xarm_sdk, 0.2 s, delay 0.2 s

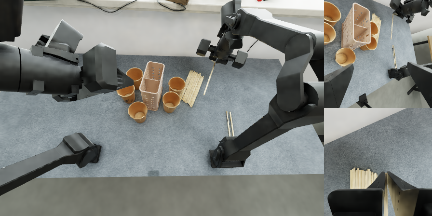R 409 -250 123, 36 -16 -92, -38 -93 1, 2. L 129 96 305, 36 -60 -72, -14 -79 59, 86. Camera -27 -2 546, 41 -3 -91, 4 -100 5
right.set_servo_cartesian([408.7, -250.3, 122.7, 179.2, -23.2, -21.9])
right.set_gripper_position(22)
left.set_servo_cartesian([128.8, 96.5, 305.2, 140.5, -21.8, 7.0])
left.set_gripper_position(848)

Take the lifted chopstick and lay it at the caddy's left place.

right.set_servo_cartesian([408.6, -250.6, 122.7, 179.2, -23.2, -21.9])
right.set_gripper_position(0)
left.set_servo_cartesian([58.6, 103.3, 303.4, 137.3, -10.6, 2.9])
left.set_gripper_position(850)
